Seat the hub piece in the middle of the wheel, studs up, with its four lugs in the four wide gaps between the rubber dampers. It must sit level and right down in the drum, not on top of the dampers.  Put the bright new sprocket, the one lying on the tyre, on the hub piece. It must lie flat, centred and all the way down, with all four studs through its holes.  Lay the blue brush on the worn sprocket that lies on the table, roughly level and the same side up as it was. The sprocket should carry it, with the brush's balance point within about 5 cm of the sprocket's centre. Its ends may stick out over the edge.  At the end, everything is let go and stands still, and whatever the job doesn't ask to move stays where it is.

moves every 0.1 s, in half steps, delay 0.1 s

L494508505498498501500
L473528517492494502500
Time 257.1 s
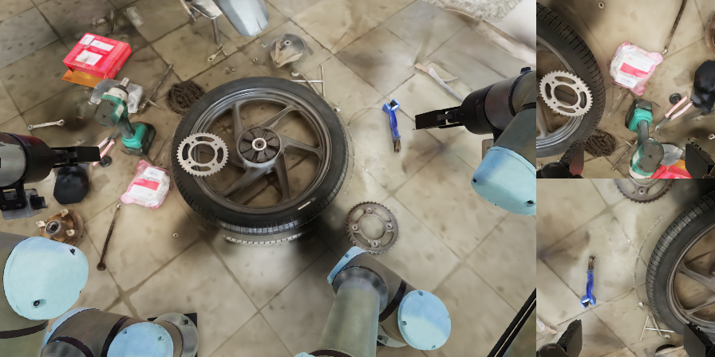C566 R581629340494589544401500488088 L397627320494588547401500488087

L438560532484488503500
L402594540477482502500
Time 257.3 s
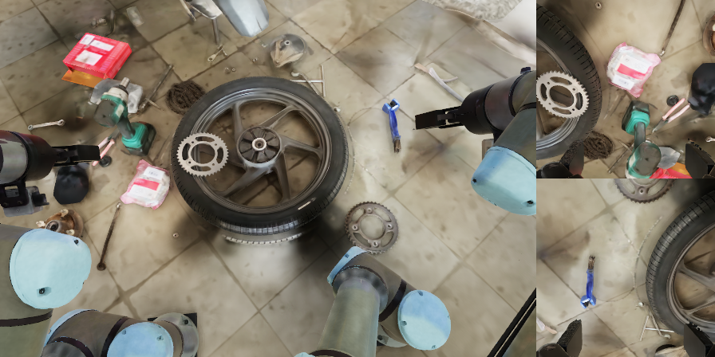C566 R581629340494589544401500488088 L394630322492590544401499485087

L368624539471478500500
L339652524468474498500
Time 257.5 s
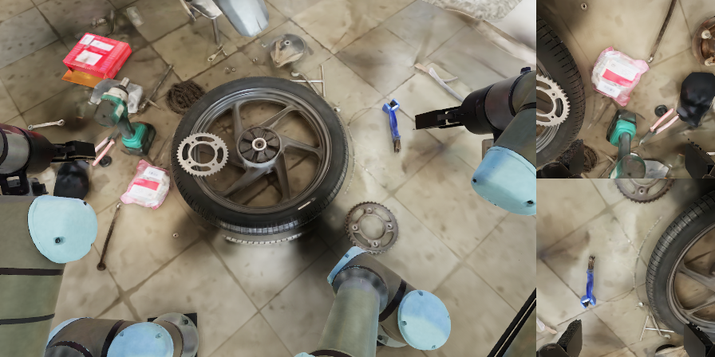C566 R581629340494589544401500488088 L384639326489593536402497480087

L318674499465472492500
L312686468468470489500
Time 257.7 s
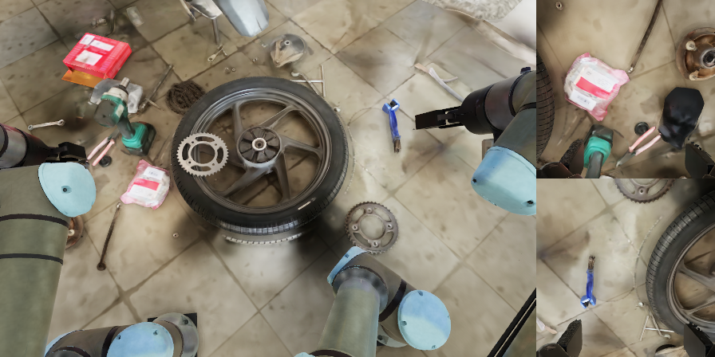C566 R581629340494589544401500488088 L369654328488596525404495472087

L319690440470472483500
L337680418474474483500
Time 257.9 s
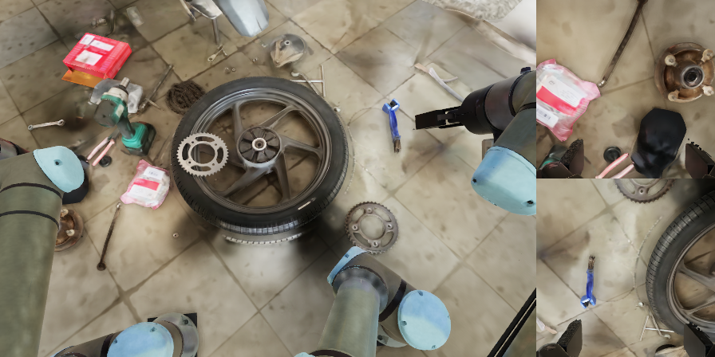C566 R581629340494589544401500488088 L352671325490599514407496463087

L367658411479478484500
L401624419487482486500
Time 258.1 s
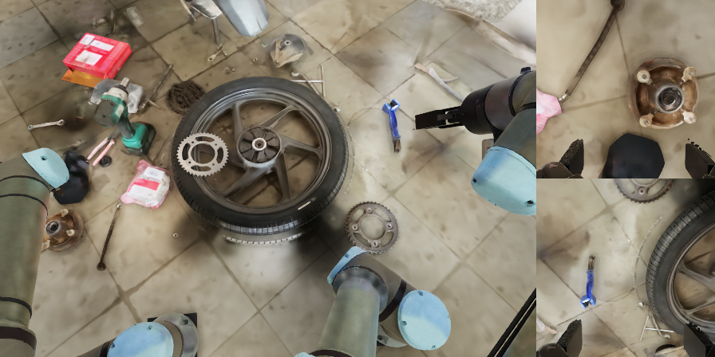C566 R581629340494589544401500488088 L337687317495600505410497456087

L440580444491488491500
L475536474497496495500
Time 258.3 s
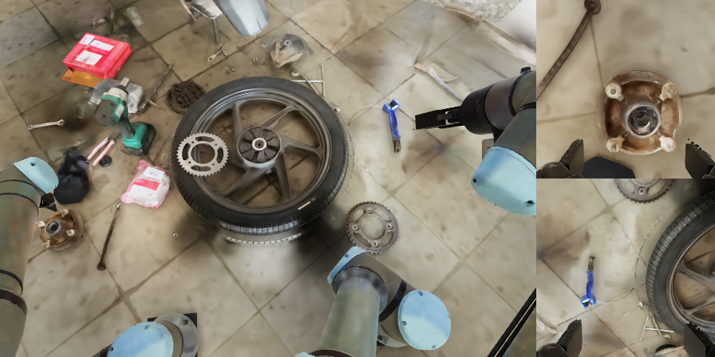C566 R581629340494589544401500488088 L329698310499600501413499451087

L496508495
hold
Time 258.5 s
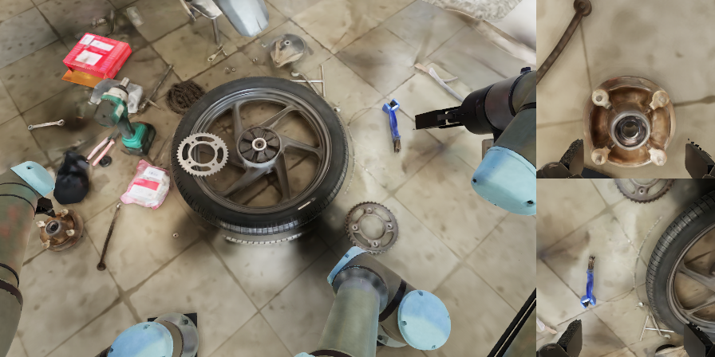C566 R581629340494589544401500488088 L327701308500600500413500450087

hold
hold
